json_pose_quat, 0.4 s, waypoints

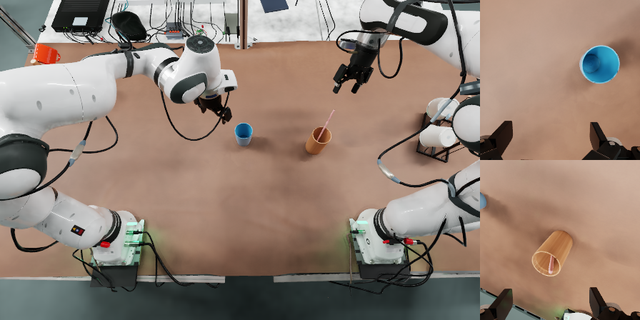R 466 -376 269, -44 21 -87, 23 -91 -33, 89. L 387 118 236, 1 0 -100, -52 -85 0, 89. Camera -94 15 1038, 36 1 -93, -1 -100 -1
{"right": {"position": [0.466, -0.376, 0.269], "rotation": [0.142, -0.956, -0.152, 0.207], "gripper": 0.089}, "left": {"position": [0.387, 0.118, 0.236], "rotation": [0.000, -0.962, 0.272, -0.004], "gripper": 0.089}}

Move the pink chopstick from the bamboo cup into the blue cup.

{"right": {"position": [0.452, -0.361, 0.243], "rotation": [0.154, -0.954, -0.155, 0.205]}, "left": {"position": [0.361, 0.183, 0.264], "rotation": [0.000, -0.960, 0.280, 0.001]}}
